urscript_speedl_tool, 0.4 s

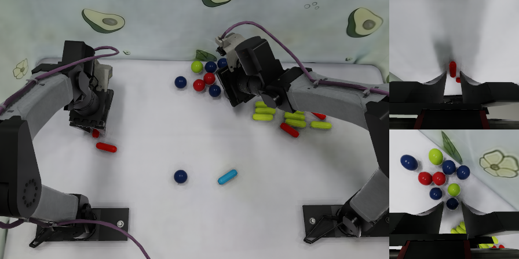R 104 793 393, -38 76 52, 81 0 59, 49. L -247 800 284, 2 99 11, 99 0 -15, 36. Camera 819, 0 94 33, 100 0 0

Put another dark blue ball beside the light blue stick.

speedl(in_tool([0.000, 0.001, -0.001, -0.01, 0.00, 0.01]), a=5) # right
rq_move(255) # right
speedl(in_tool([0.010, -0.001, -0.059, 0.01, 0.01, 0.00]), a=5) # left
rq_move(148) # left
